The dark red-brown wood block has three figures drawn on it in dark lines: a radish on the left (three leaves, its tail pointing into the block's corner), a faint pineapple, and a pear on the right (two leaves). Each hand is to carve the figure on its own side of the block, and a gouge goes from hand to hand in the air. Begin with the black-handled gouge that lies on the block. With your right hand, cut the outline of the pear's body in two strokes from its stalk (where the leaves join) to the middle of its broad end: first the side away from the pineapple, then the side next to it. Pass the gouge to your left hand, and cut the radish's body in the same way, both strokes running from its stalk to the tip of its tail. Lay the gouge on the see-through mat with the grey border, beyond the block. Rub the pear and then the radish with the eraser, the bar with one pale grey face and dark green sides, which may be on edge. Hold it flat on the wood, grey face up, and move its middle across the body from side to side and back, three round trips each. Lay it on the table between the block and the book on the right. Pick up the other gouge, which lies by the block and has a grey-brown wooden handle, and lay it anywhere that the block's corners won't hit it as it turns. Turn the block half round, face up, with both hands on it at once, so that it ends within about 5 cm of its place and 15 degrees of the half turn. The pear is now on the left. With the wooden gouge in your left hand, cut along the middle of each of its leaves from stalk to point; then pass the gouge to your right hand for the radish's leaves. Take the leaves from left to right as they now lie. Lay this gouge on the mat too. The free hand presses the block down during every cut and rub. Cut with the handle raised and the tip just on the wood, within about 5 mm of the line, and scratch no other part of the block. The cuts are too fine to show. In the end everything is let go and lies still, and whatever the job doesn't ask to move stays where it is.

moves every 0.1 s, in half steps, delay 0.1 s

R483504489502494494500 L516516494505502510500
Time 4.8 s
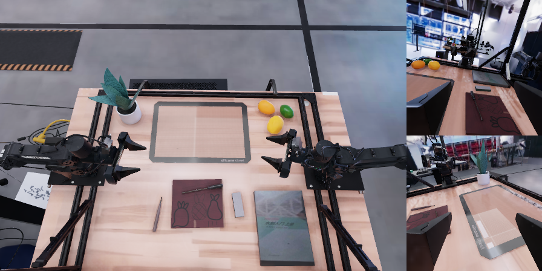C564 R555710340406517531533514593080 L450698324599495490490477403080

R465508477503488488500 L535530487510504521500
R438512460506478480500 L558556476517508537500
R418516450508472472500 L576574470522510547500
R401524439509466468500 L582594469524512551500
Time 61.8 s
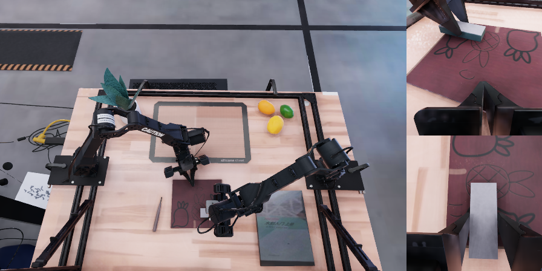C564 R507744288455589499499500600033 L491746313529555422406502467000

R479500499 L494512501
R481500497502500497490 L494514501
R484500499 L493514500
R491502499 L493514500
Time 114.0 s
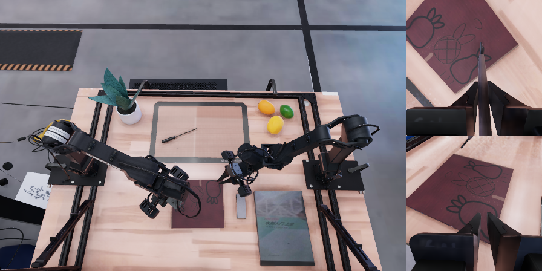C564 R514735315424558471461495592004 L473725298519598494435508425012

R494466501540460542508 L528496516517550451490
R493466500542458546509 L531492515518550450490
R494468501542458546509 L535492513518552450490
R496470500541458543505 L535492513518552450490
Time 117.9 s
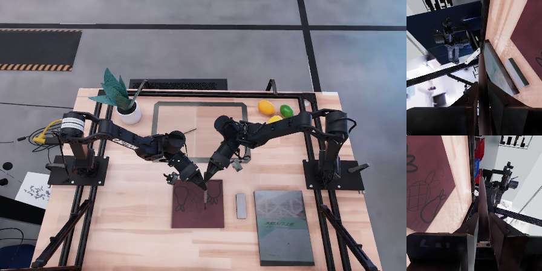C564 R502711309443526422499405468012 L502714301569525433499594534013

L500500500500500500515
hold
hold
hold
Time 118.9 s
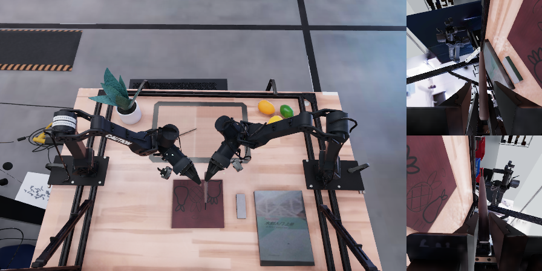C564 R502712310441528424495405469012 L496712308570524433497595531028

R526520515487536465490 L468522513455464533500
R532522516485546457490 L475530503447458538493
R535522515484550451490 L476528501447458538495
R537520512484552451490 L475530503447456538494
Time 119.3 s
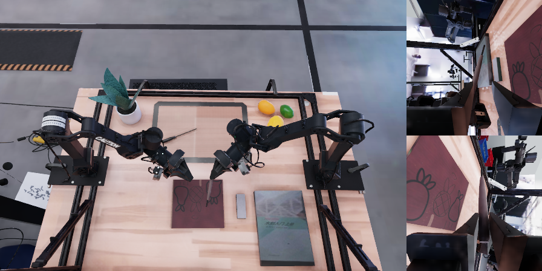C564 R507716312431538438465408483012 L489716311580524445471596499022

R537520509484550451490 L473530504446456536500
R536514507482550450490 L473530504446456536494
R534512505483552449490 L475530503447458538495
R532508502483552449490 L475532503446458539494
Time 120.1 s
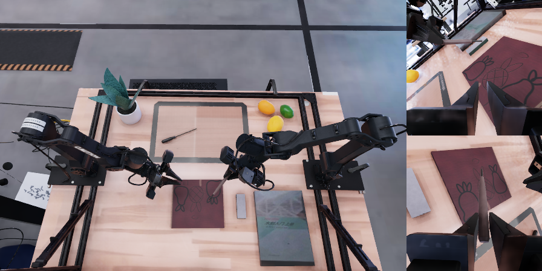C564 R520720314441577475422455544012 L479728313587543477458543420011

R518496495484552451490 L473532502447458538500
R512496496484550451490 L487538501456464531490
R509494497484546454490 L497546501464470527490
R505498496488534466490 L515552503481484514500
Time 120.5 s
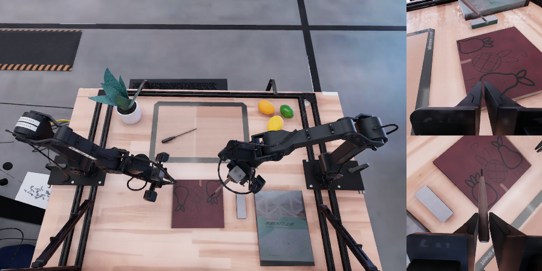C564 R523720314462591482434487574012 L475736314580558485478505403002

R504508498492526476490 L524558499492494505500
R501522498496514488490 L519542500
R499532497497506493490 L506524499
R500536500 L498516499
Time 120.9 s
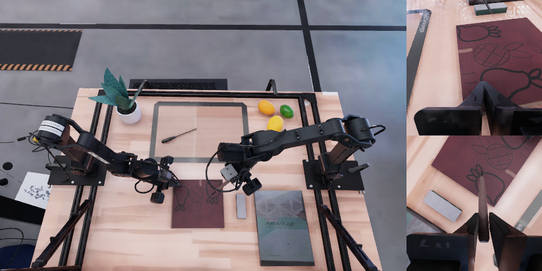C564 R523723314474595483445500584012 L478745314579560486483499401000

R497534501 L496514500
R500520500 L497512501
R500506500 L496514502
L494512501
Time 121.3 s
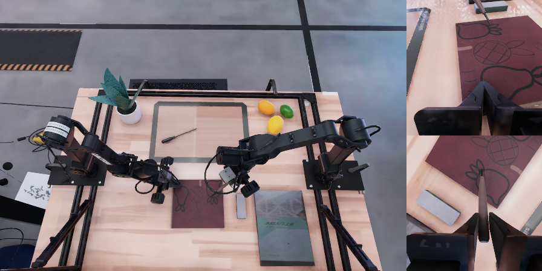C564 R523728314474595483445500584012 L479746314580558485483499401000

L494508501
L494508501
L494508501
L494508501
L494508501
L494508501
L494508501
R501510498498500503490 L496508500
R503524499498502506490 L496508502
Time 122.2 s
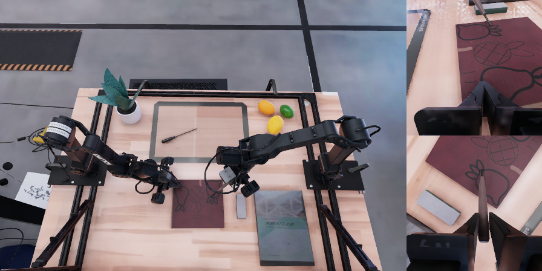C564 R523728314474595483445500584012 L479746314580557485483499401000

R503524499 L494508501
R500514500 L493508500
R500504500501500498490 L496508500
R503506499503500492490 L494508501
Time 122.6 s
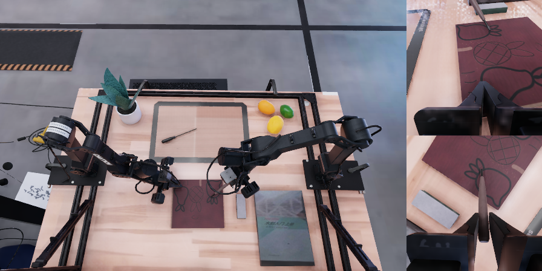C564 R523731314472594482446499584012 L479746314580557485483499402000

R498502496502500494490 L494510501
R494502494 L494508501
R494502491501500498490 L494508501
R492502490 L494510501
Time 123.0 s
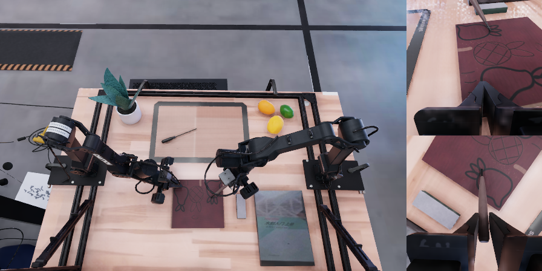C564 R523732313474595483445500584012 L479746314580558485483499402000

R490502489 L493508500
R491502487501500498490 L494508501
R492502490 L494508501
R492502490502500497490 L494508501
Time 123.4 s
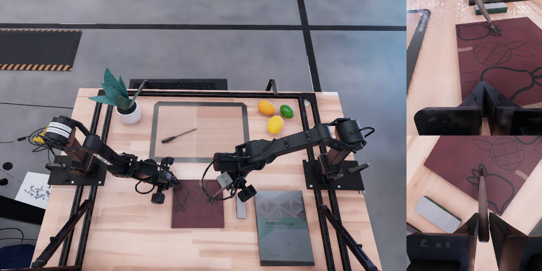C564 R521732311475595484445500584012 L479746314580557485483499402000

R494502491 L494510501
R495502492 L494508501
R498496496 L493508500
R499488497 L494508501
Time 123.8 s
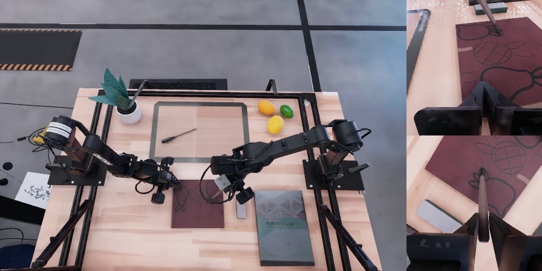C564 R519731309476596484445500584012 L479746314580557485483499402000

R506486506 L496508500
R514486511 L494508501
R520494520499500502490 L494508501
R527502524498500503490 L494510501
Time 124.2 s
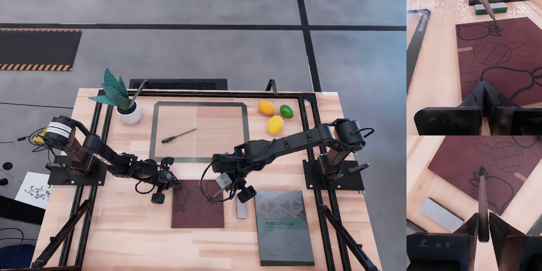C564 R521729310476596484446500584012 L479746314580558485483499402000

R523508520 L494508501
R514510511 L493508500
R505508503 L494510501
R503504499 L494508501
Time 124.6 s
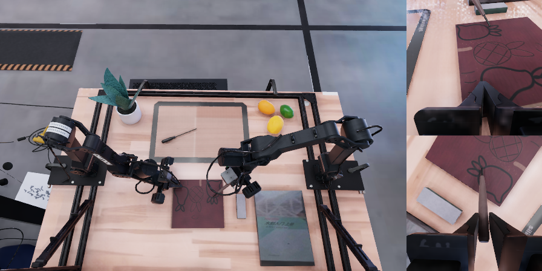C564 R525730313475595483446500584012 L479746314580558485483499402000

L494508501
L494508501
L494508501
L494508501
L494508501
L494508501
L494510501
L494510501
L494508501
L494508501
L494508501
R500504500499500502490 L494508501
R500510500498500503490 L496506500
R502512501 L494508501
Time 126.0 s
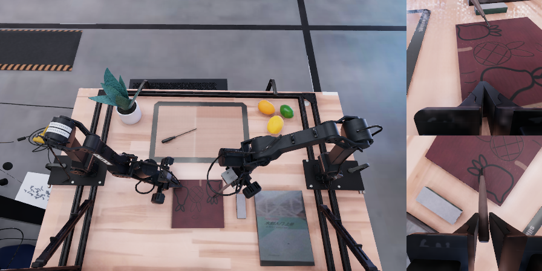C564 R525731313474595483445500584012 L479746314580557485483499402000

R500508500 L494508501
R500504500501500498490 L494508501
R502502501503500495490 L494508501
R500500496 L494508501
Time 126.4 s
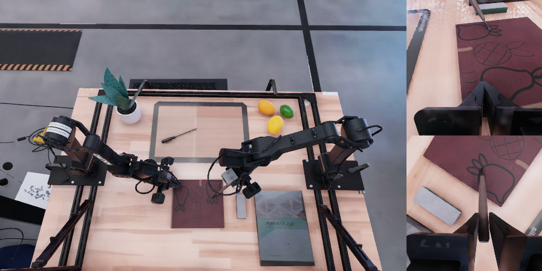C564 R525732314474595483446500584012 L479746314580557485483499402000

R498502492 L494508498
R499502487501502498490 L494508501
R497500486 L494510501
R497500486501500498490 L494508501
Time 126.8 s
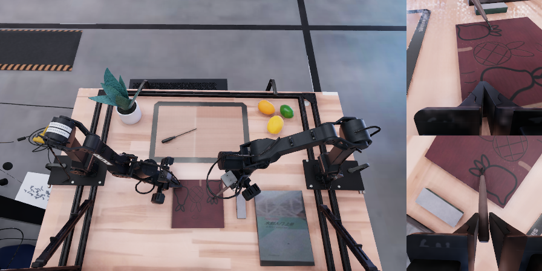C564 R525732312475596484446500584012 L479746314580557485483499401000

R498502485 L494508501
R497500486502500497490 L493508500
R499500487 L494508501
R499500487 L494508501
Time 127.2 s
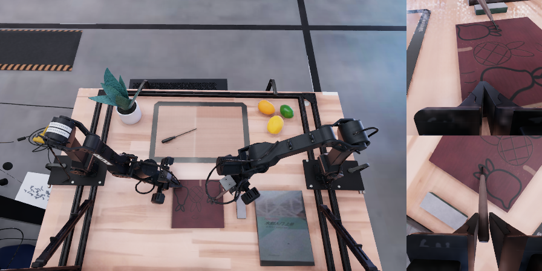C564 R524732309476596485445500584012 L479746314580557485483499402000

R499502490 L494508501
R502494494 L494508501
R501486498 L494506501
R505486508 L494508501
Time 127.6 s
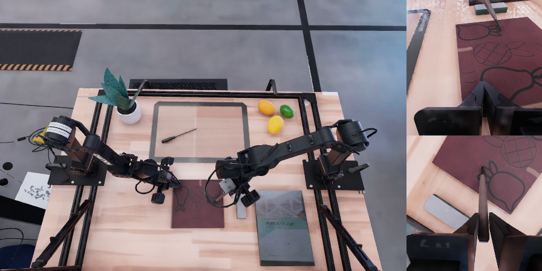C564 R524731307477596485445500584012 L479746314580558485483499402000

R505488518 L494508501
R512496526 L494508501
R514502533498500503490 L494508501
R512510526 L494510501
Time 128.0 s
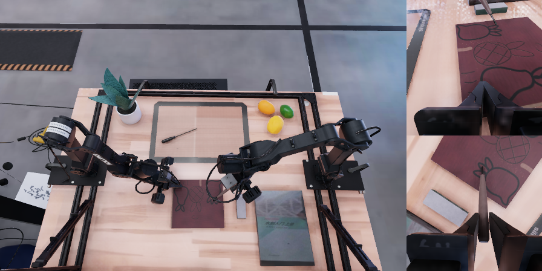C564 R526730311477596485446500584012 L479746314580558485483499402000

R505510515 L494508501
R501510506 L494508501
R501508503 L494510501
R502506501502500497490 L494508501
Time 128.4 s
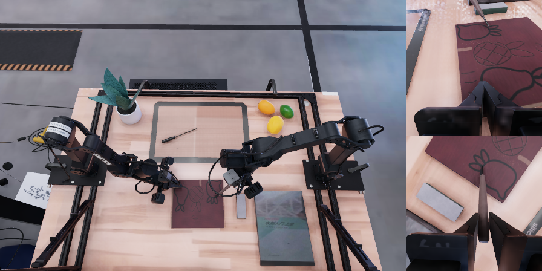C564 R527731314476596484446500584012 L479746314580558485483499402000

R502504501504500493490 L494508501
R500502496 L494508498
R502500489 L494508501
R506502487 L494508501
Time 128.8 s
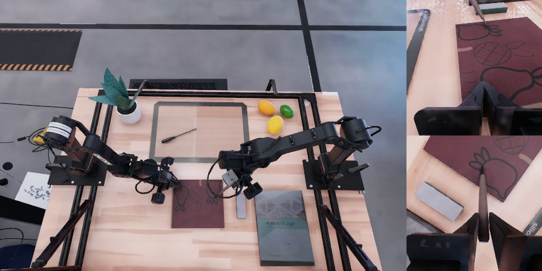C564 R527732313478596486445500584012 L479746314580558485483499402000

R506504487 L494508501
R506502487501500498490 L494508501
R507502485 L494508501
R506502487502500497490 L494508501
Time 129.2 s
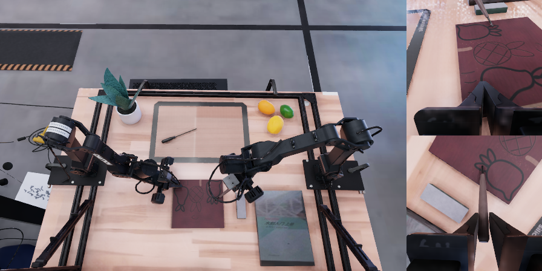C564 R527732310478597486445500584012 L479746314580558485483499402000

R506500487 L494508501
R505500489 L494508501
R504502491 L494508501
R504496493 L494508501
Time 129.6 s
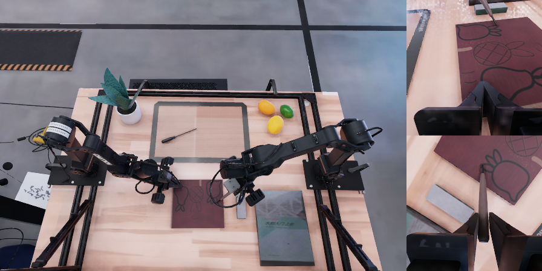C564 R528732308479597487445499584012 L479746314580558485483499402000

R503486499 L494508501
R502480501 L494508501
R500474500 L494510501
R500484500 L494508501
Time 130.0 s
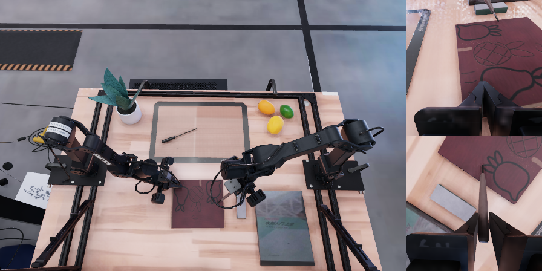C564 R529729307480597487445500584012 L479746314580558485483499402000

R500494500 L494508501
L494508501
L494508501
L494508501
L496506500
L494508501
L494508501
R500478500 L490486501
R500456500 L485462502
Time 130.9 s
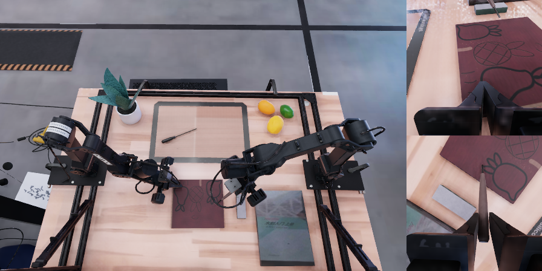C564 R529727307480597487445500584012 L478746314580558485483499402000

R502460527499512509490 L469426504501500503520
R502476553497524519490 L457402508500500500520
R501506584496540528490 L445404508500500500540
R498524596495546537490 L441412510500500500531
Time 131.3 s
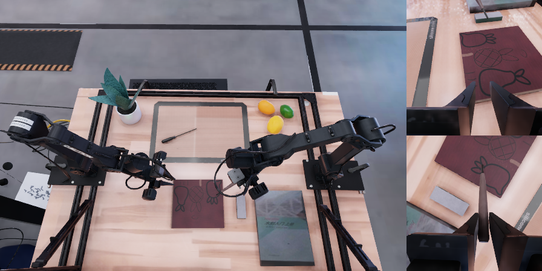C564 R529721314470595488455497589012 L471732315578560486483499401024

R494534603496550540490 L455436507500500500531
R490534601496550540490 L470458507500500500516
R491534599496550540490 L486480503500500500508
R491532599494548539490 L496494502
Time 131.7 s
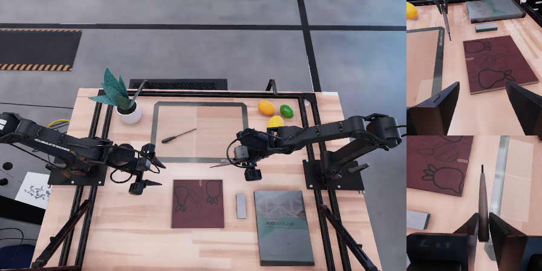C564 R529728334444583501490492599012 L464720316579560486483499401059

R493532600494548539490 L500500500
R495532601496548540490
R496538581497538531490
R493542562497528524490
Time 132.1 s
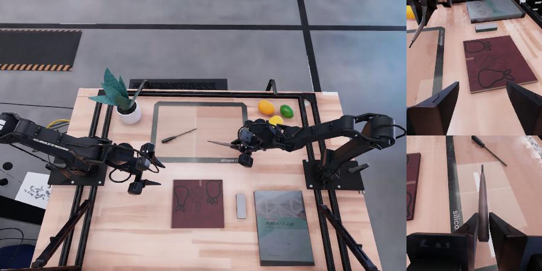C564 R528734354427565521525497597012 L464720316579560486483498401060

R495550530500514512490
R499556509500504504490
R500540500
R502522501
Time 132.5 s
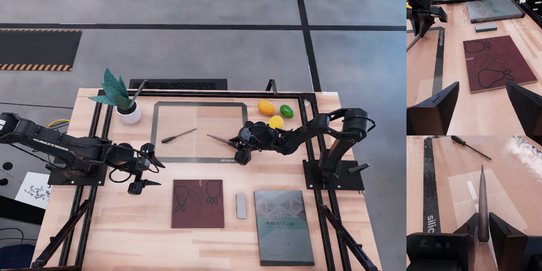C564 R527744360424559527533500594012 L464720316579560485483498401060

R500514500
R502516501
R502508501
hold
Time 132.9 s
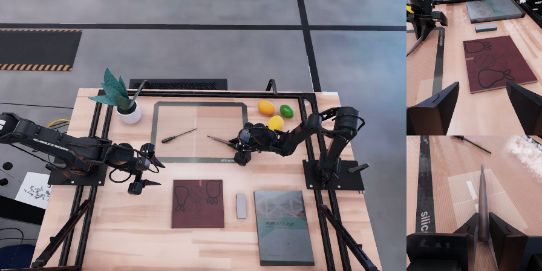C564 R527747360424559527533500594012 L464720316579560485483498401060

hold
hold
R501502498500500500518
R500500500500500500518
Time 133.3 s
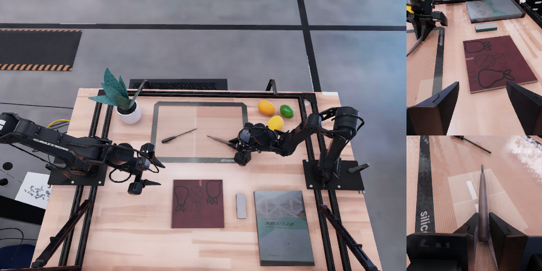C564 R527747360424559527533500594013 L464720316579560485483498401060

R500502500500502500515
hold
hold
hold
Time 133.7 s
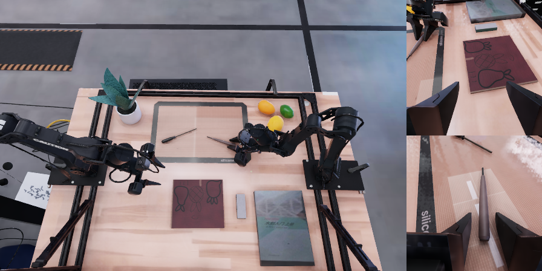C564 R527747360424559527533500594028 L464720316579560485483498401060

hold
R500480500
R502458501
R509426497500500500509
R520408491500500500509
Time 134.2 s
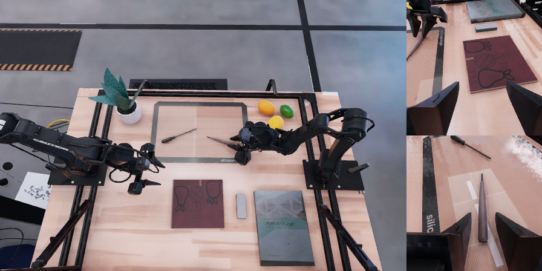C564 R528741360424559527534500594030 L464720316579560485483498401060

R532408487500498500522
R540416485500498500517
R534440488500500500516
R522458492500500500507
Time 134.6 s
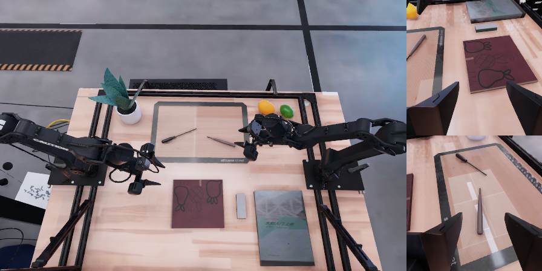C564 R534724358424560527534500594054 L464720316579560485483498401060

R509480497
R503492499
hold
hold
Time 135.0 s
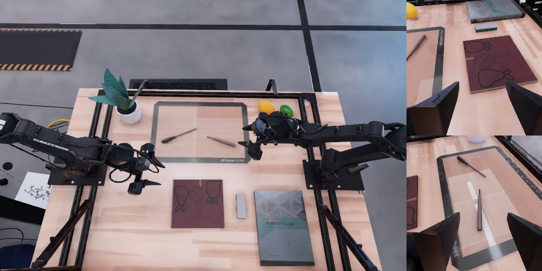C564 R536721357425560527534500594058 L464720316579560485483498401060

hold
hold
hold
hold
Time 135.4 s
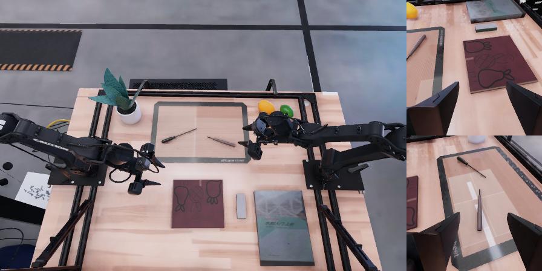C564 R536721357425560527534500594058 L464720316579560485483498401060

hold
hold
hold
hold
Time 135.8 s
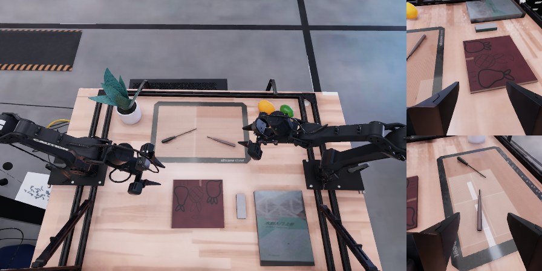C564 R536721357425560527534500594058 L464720316579560485483498401060

hold
hold
hold
hold
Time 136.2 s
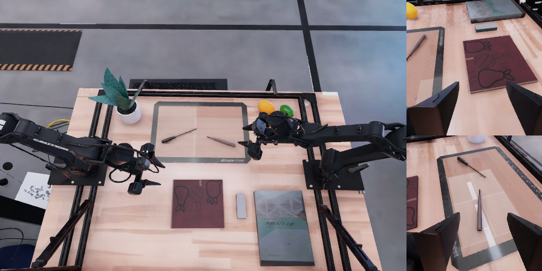C564 R536721357425560527534500594058 L464720316579560485483498401060

done
